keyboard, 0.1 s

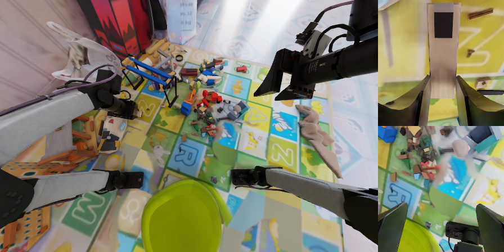R 268 283 216, -25 86 44, 96 27 2, 87. L -266 497 249, -15 95 27, 17 -25 95, 30. Camera 571, 2 94 34, 100 -2 0

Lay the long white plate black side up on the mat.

R> a24 f4 w2 j4 L> d4 r11 s2 i3 e3 l3 x30
